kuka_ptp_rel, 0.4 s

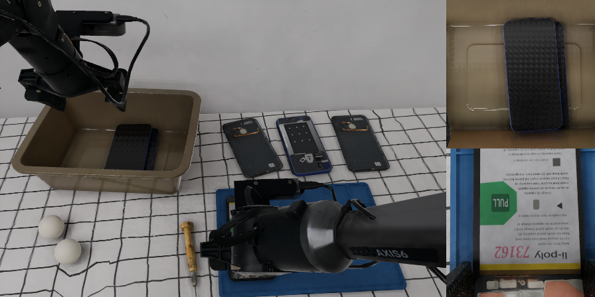R joints 55 117 -66 -42 35 87, 305 -14 21, 44 -1 -90, 1 -100 2, 69. L joints -7 112 -99 -2 56 -2, 484 234 178, 39 -3 -92, -8 -100 0, 93. Camera 17 20 554, 69 1 -72, -1 -100 -2

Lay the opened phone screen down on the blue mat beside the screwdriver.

R: PTP_REL {A1 -0.10, A2 0.04, A3 0.03, A4 -0.12, A5 -0.14, A6 0.00}
R: GRIP(28.3)
L: GRIP(93.8)
